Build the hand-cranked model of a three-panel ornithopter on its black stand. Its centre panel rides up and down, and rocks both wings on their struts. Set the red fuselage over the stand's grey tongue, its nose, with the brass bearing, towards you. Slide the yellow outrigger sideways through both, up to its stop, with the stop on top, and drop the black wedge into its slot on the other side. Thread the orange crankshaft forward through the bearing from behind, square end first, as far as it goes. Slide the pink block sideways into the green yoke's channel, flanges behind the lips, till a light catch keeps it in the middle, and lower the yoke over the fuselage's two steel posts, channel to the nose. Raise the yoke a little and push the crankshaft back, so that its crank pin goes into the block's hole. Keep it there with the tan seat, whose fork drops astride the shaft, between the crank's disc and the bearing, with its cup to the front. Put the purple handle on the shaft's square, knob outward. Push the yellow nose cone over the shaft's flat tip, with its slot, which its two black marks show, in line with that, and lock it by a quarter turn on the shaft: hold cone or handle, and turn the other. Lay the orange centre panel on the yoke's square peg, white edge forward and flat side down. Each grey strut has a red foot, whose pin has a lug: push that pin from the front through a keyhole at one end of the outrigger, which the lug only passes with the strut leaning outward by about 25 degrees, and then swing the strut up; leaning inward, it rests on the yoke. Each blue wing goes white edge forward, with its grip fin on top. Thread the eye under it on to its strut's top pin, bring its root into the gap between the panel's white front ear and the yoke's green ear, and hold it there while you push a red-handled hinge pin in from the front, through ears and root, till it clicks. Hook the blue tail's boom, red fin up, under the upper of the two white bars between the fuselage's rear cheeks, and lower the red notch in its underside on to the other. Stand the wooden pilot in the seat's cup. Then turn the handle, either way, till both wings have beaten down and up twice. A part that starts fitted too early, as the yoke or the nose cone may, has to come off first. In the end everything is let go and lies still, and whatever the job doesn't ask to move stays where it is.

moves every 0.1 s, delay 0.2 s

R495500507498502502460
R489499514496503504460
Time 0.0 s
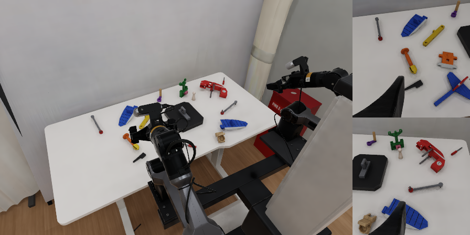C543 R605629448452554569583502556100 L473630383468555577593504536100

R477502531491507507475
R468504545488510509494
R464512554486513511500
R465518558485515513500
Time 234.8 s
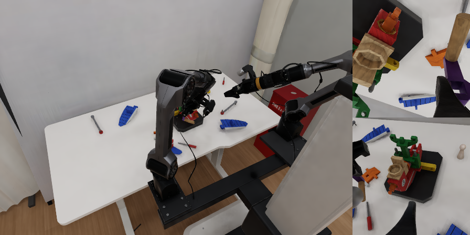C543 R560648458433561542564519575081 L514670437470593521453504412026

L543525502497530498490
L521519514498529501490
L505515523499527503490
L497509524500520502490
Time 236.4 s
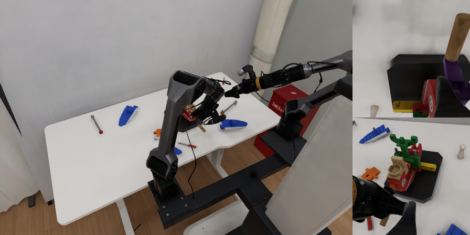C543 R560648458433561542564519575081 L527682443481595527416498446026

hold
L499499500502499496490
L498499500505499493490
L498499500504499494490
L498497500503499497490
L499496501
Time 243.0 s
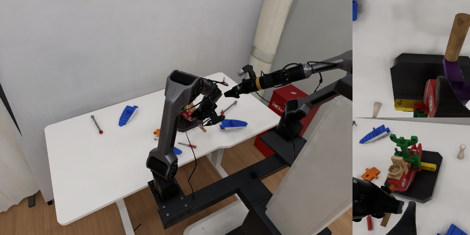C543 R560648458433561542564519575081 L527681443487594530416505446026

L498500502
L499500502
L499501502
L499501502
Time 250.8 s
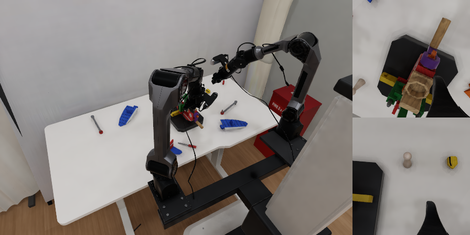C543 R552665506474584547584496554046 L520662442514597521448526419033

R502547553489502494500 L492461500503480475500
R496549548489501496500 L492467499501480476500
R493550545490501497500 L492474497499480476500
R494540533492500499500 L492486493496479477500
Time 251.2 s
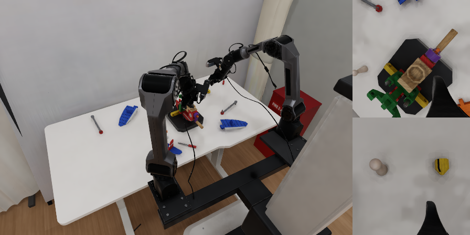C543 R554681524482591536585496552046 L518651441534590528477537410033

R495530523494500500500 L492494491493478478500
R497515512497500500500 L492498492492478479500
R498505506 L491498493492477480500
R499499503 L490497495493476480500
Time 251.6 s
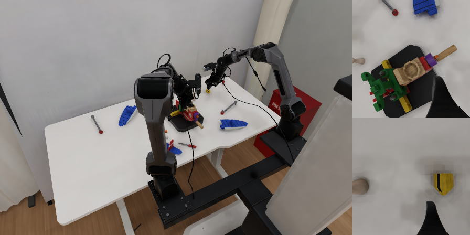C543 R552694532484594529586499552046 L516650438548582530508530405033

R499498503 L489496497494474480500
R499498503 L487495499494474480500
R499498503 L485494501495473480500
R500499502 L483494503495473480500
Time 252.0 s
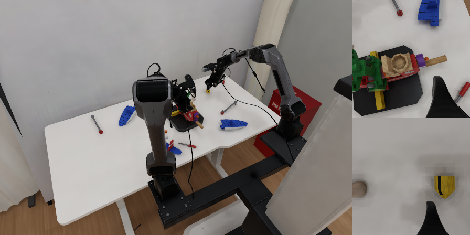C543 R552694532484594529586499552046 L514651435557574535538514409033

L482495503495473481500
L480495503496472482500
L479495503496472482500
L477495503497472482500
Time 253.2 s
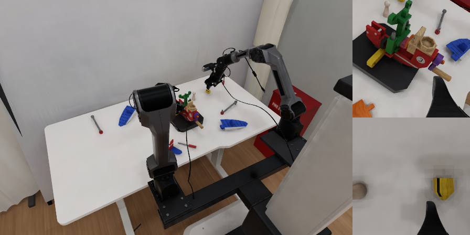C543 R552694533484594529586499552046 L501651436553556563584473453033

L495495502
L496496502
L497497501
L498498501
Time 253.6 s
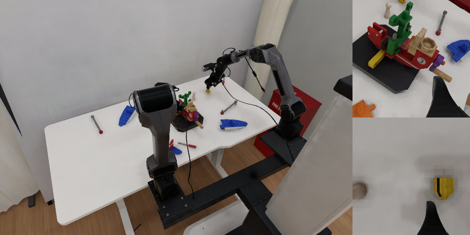C543 R552694533484594529586499552046 L500650436553556564584474453033

hold
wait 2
R498506503
R497513505
R495522508
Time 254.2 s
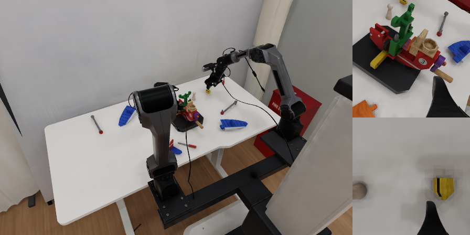C543 R552694533484594529586499552046 L499650436552555565585474454033

R494529510500499500500
R494526511
R495521510
R496512507
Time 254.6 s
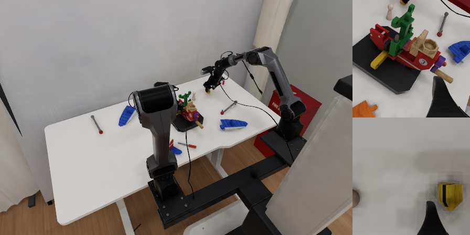C543 R551703535485595527585499552046 L499650436552555565585474454033

R496506506
R496502505
R497500504
R498499503
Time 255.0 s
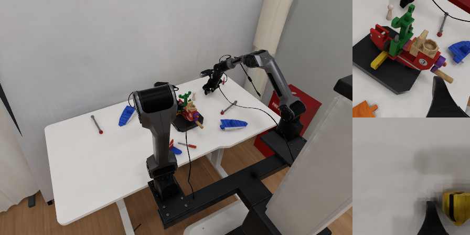C543 R550707536484595527585499553046 L499650436552555565585474454033

R498499503
R498499502502500501470
R498499502502500501470
R499499502501500501484
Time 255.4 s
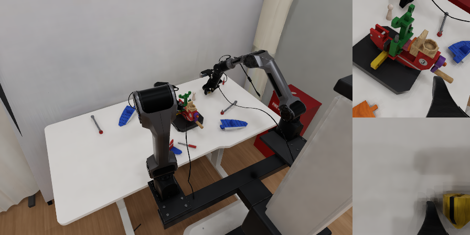C543 R550707536484595528585499553033 L499650436552555565585474454033

R500500500500500500491
R500501499500500500491
R501501499500500500491
hold
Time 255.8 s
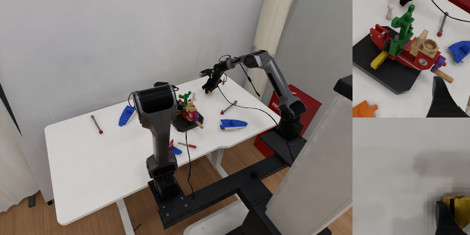C543 R549706537483594529585499553026 L499650436552555565585474454033

hold
hold
hold
hold
hold
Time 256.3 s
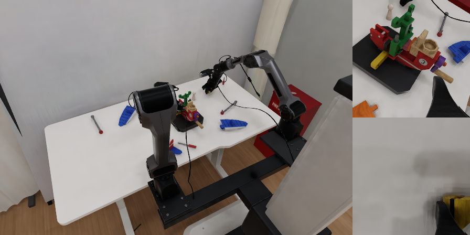C543 R549707537483594529585499553026 L499650436552555565585474454033

R500494500
R500489500
R503480498
R507471495500500501490
R520473486500500503490
R532479477501500505490
R537487469503502505490
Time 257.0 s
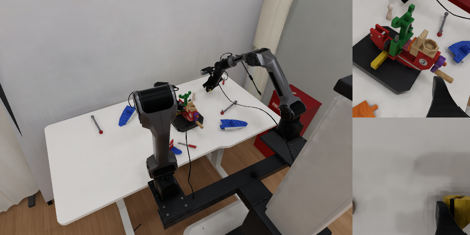C543 R552700535482594529585500553026 L499650436552555565585474454033

R536491464505504505490
R513490458507505507490
R493488453508506509490
R476486448507505513490
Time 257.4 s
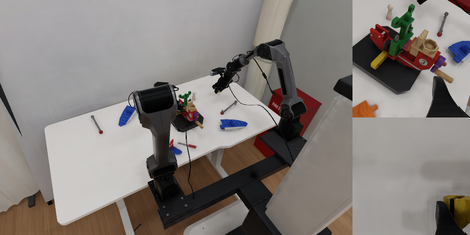C543 R565697522479592532587503549026 L499650436552555565585474454033

R467485443505503516490
R467485441503500517490
R470485440500499518490
R473485437497498519490
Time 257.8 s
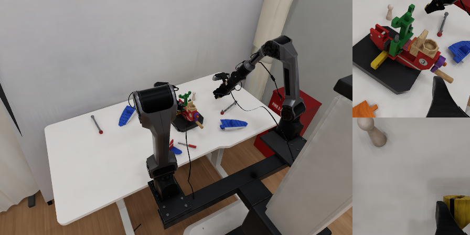C543 R557693503468587538588513545026 L499650436552555565585474454033

R476485435494497519490
R481486434491496518490
R484486432490495518490
R489486431487494517490
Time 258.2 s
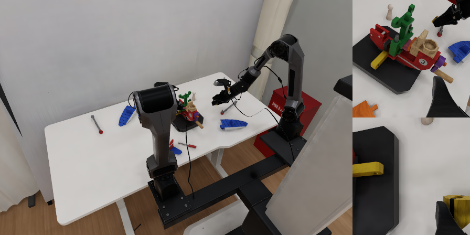C543 R550689481451581533583532545026 L499650436552555565585474454033

R492486430486493516490
R488487436484494514490
R483487441484494513490
R466488452485494511490
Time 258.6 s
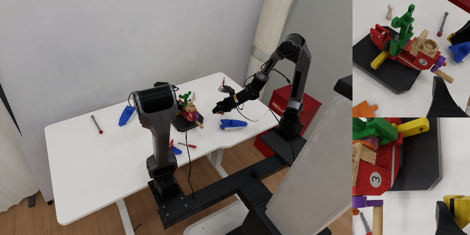C543 R547685459436575518574553543026 L499650436552555565585474454033

R452489459486495509490
R447491471489496507490
R449493479491496505490
R465497490494497502490
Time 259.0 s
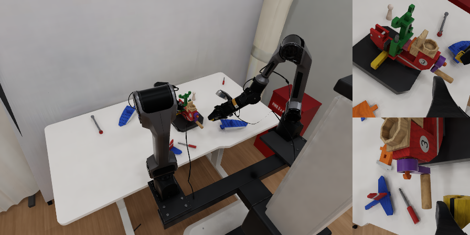C543 R534682445427568504565567536026 L499650436552555565585474454033

R479500498497498500490
R490502501
R495503501
R497503500
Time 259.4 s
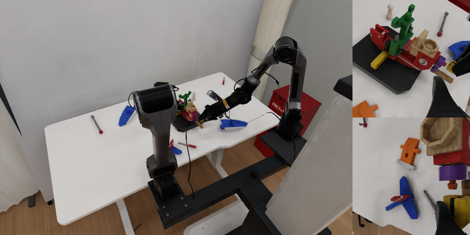C543 R526680443425566499562571534026 L499650436552555565585474454033

R497502500
R497501500
R497501500
R497501500
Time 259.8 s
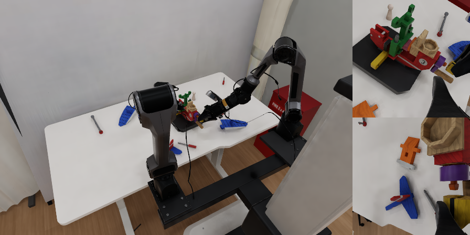C543 R526681443425567498562570534026 L499650436552555565585474454033

R498501500
hold
hold
hold
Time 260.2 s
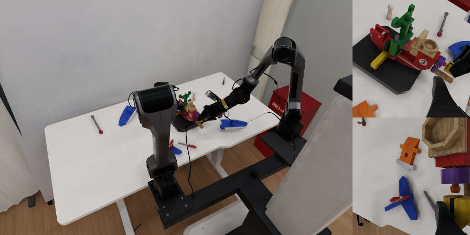C543 R525681443426567498563570535026 L499650436552555565585474454033

L497505496498501503492
L494509492496502506492
L485518483492504514500
L477525477489506520500
L468530475488506525500
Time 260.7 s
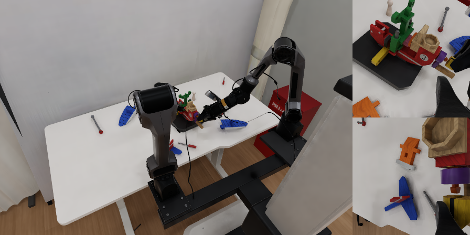C543 R525681443426567498563570535026 L498652434550561561585478452025

L462533476488506528500
L458534483490506530500
L456534489492506531500
L456532495494508531500
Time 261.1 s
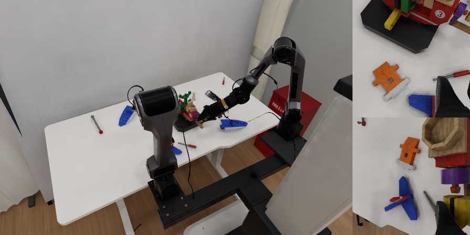C543 R525681443426567498563570535026 L487662426534581549584497446025

L458531499495510530500
L463526504497513529500
L465521509500514529500
L470516514502516528500
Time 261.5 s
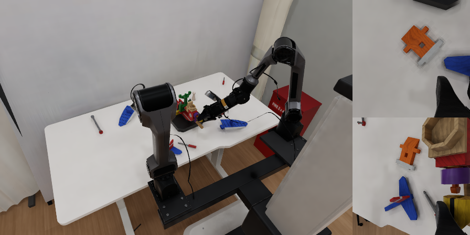C543 R525681443426567498563570535026 L473672424509590542574521437025

L474513518504518527500
L483510521505521524500
L489508524506523522500
L499506526506524522500
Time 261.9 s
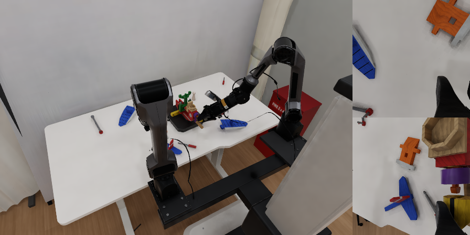C543 R525681443426567498563570535026 L464676431489588547548546425025

L502505518504516515500
L503504509502508507500
L502505501500503503500
L503505499
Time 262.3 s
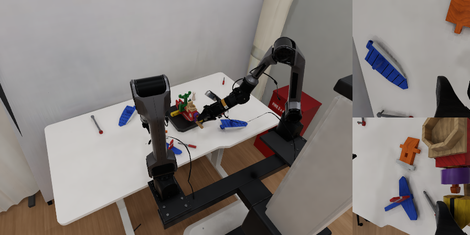C543 R525681443426567498563570535026 L463676436485583554527556421025

L503505499
L503506498
L502506498
L502504498
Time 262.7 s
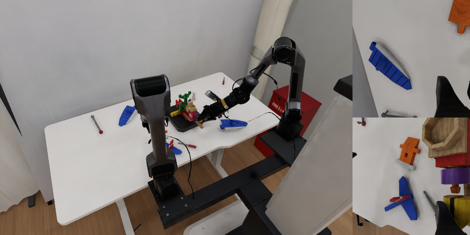C543 R525681443426567498563570535026 L463677437485583554525556421025

L501502499
hold
hold
hold
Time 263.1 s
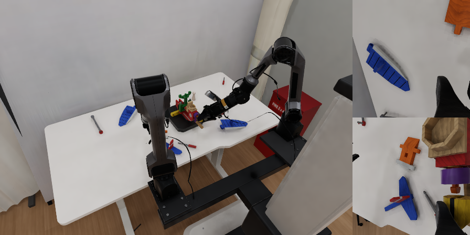C543 R525681443426567498563570535026 L464678436485583553525556421025

L498500502500502503500
L495500504500505506500
L493499511502511513500
L492498517505515518500
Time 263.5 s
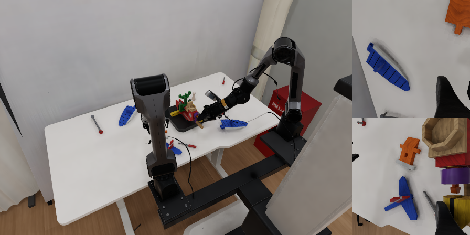C543 R525681443426567498563570535026 L463678436484583554522556420025

L499495525508520519500
L508492529511524518500
L523492530512528513500
L533492529513529509500
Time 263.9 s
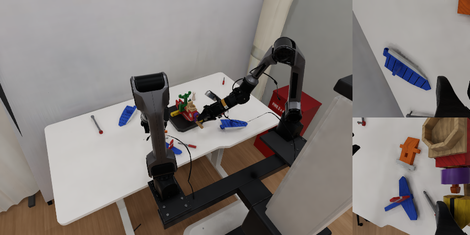C543 R525681443426567498563570535026 L462678443480575563495563423025

L545494523512531503500
L552495518511531500500
L559498509508532495500
L563499502506532493500
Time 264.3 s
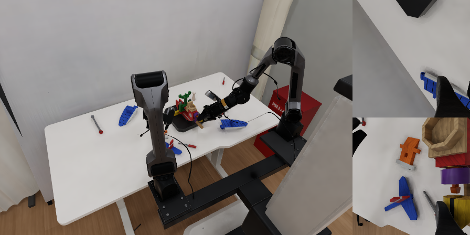C543 R525681443426567498563570535026 L474676451499565576466571439025

L565502493504532490500
L566504486502532489500
L566510481499531487500
L566515478497530486500
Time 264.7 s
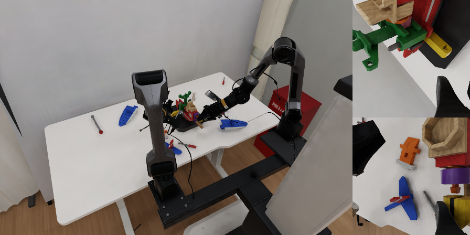C543 R525681443426567498563570535026 L495677450532559574454578458025

L563518475495529485500
L560517475495527484500
L546511480496521487500
L533506484497515490500
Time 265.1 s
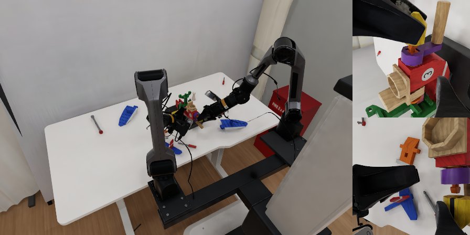C543 R525681443426567498563570535026 L516684440563555555455583468025

L517501492499508494500
L508499498500504496500
L503498501
L501498502
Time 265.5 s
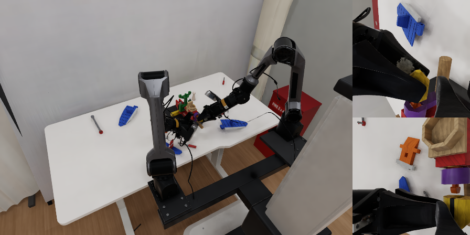C543 R525681443426567498563570535026 L523686436574551545458586471025

L501498502
L500498502
L500498502
hold
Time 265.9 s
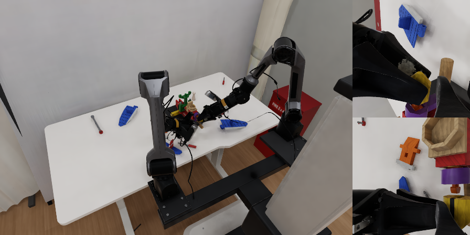C543 R525681443426567498563570535026 L524685436574550545459587472025

hold
hold
hold
L505503502
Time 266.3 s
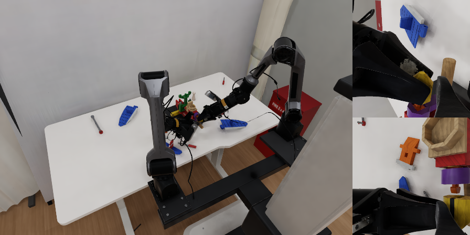C543 R525681443426567498563570535026 L524685436575549544459587472025

L510507505500501501500
L516510507
L519512510
L514510508
L509508506
